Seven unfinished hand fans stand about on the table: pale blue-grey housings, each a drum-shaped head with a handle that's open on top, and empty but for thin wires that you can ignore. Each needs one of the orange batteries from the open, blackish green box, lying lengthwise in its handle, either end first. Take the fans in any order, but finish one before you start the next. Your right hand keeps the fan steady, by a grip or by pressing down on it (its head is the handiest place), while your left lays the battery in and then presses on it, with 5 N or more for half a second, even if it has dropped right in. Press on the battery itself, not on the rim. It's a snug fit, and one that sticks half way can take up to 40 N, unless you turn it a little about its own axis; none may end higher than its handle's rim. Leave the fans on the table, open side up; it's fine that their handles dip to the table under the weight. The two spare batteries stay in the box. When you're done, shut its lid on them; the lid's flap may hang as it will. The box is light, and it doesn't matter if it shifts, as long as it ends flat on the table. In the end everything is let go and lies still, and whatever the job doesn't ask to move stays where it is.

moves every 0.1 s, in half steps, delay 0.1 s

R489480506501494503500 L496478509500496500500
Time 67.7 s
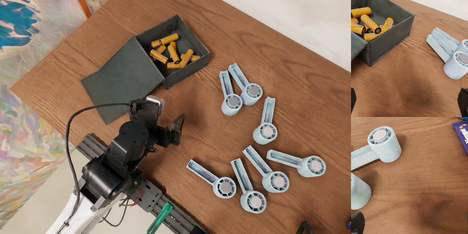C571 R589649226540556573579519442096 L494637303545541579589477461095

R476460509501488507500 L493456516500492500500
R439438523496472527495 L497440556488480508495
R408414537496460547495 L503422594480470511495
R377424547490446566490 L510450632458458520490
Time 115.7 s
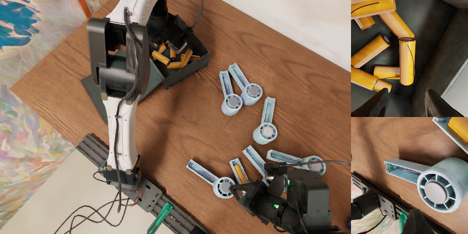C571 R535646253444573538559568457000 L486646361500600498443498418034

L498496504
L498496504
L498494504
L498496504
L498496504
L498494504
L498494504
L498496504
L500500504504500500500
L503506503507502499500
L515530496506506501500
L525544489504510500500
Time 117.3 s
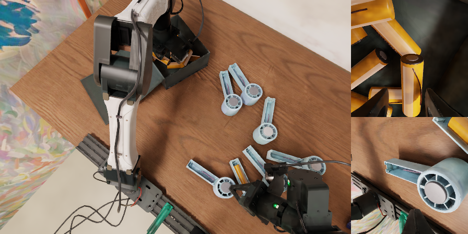C571 R535646253444573538559568457000 L488659362499600500441500419034

L509528491
L509520491
L510510492
L510508493
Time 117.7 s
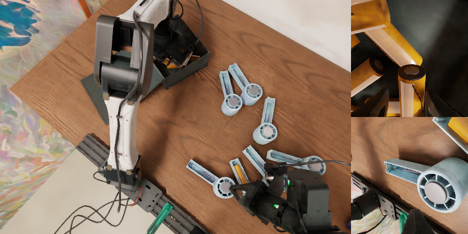C571 R535646253444573538559568457000 L488663361500600500441500420034

L510506493497502501492
L510506493497502501492
L510504493499502502484
L511502496500502500484
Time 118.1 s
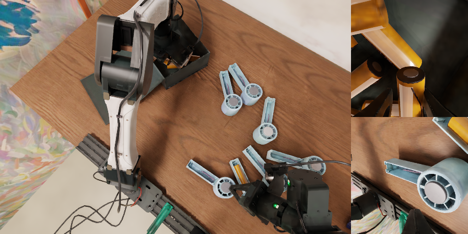C571 R535646253444573538559568457000 L488663361499600500441500420024

L510500493500502500487
L511500494500504500492
L510500493500502500492
L512480499503502499492
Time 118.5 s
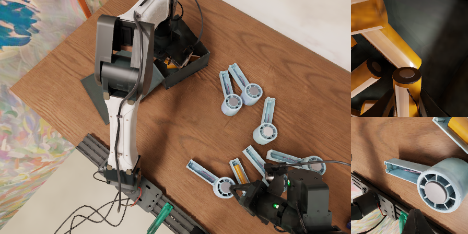C571 R535646253444573538559568457000 L488663361499600500441499420020

L514462504504504500490
L515436507507504499490
L514412513512504499490
L515412516514504498490
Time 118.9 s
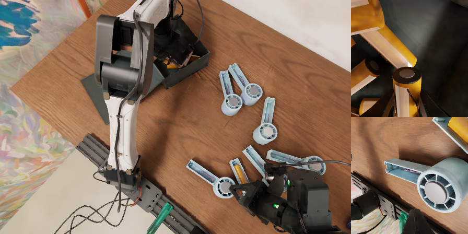C571 R535646253444573538559568457000 L488661360499600498441497420020

L516418514514502498490
L515432511514502498490
L514442513514502498490
L515448511514502498490
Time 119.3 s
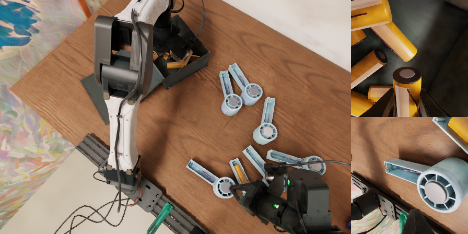C571 R535646253444573538559568457000 L488656361499600498440497420020

L515450511514502498490
L513452510512502497490
L513452510512504497490
L513452510514504498490
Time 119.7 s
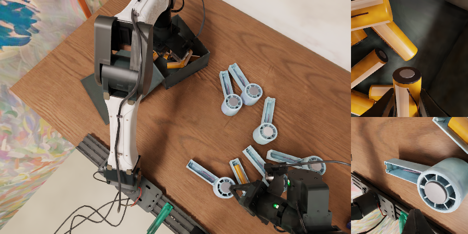C571 R535646253444573538559568457000 L488656361499600498440498420020

L514454508512502497490
L514454508512502497490
L514454508512502497490
L514454508512502497490
L514454508512502497490
L514454508512502497490
L512458508512502497490
